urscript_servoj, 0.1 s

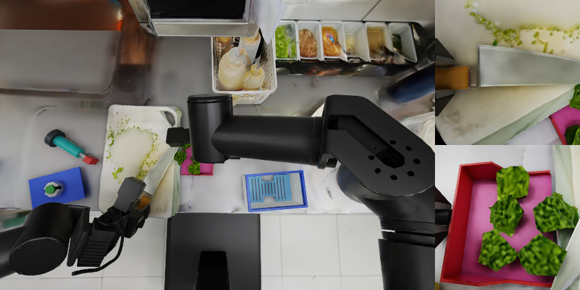R joints -82 -6 111 -85 -53 73 42, 352 -24 33, -26 -12 -96, 97 -2 -25, 18. L joints -50 78 -96 -140 103 36 54, 195 221 31, 18 -8 -98, -44 -90 -1, 29. Camera 293 -6 707, 14 -1 -99, 0 -100 1
servoj([-1.4311, -0.1062, 1.9307, -1.4767, -0.9274, 1.2678, 0.7300]) # right
rq_move(211) # right
servoj([-0.8690, 1.3569, -1.6797, -2.4384, 1.7998, 0.6217, 0.9479]) # left
rq_move(187) # left

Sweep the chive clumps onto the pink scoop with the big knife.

rq_move(255) # right
servoj([-0.8342, 1.3271, -1.6970, -2.4600, 1.8140, 0.5434, 1.0155]) # left
rq_move(211) # left
